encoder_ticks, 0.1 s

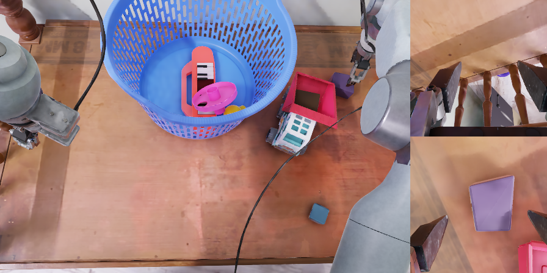R joints -132 -70 23 35 -96 -1 69, 649 -489 89, 5 -13 -99, -95 30 -8, 86. L joints 67 64 -42 -114 -45 6 66, 389 306 259, 17 24 -96, -91 41 -6, 59. Camera 144 2 865, 35 -5 -93, -1 -100 5
548,1248,2307,2442,952,2038,2831,86,2813,2781,1568,749,1536,2112,2798,59

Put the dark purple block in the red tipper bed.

529,1247,2311,2461,955,2041,2800,86,2813,2781,1568,749,1536,2112,2798,60
